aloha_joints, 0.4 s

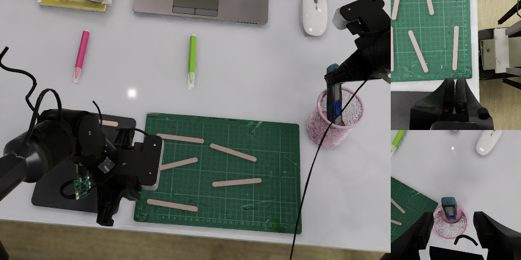R joints -3 108 -99 11 65 -30, 441 -261 168, 28 17 -95, 49 -87 -1, 56. L joints -27 101 -59 -22 53 80, 244 93 64, -5 -33 -94, -99 11 2, 0. Camera -2 6 853, 42 -1 -91, 5 -100 4
[-0.479, 1.762, -1.033, -0.390, 0.931, 1.395, 0.00, -0.044, 1.893, -1.731, 0.196, 1.129, -0.520, 0.62]

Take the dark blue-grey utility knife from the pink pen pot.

[-0.512, 1.779, -1.039, -0.400, 0.901, 1.377, 0.00, -0.036, 1.897, -1.698, 0.196, 1.089, -0.517, 0.61]
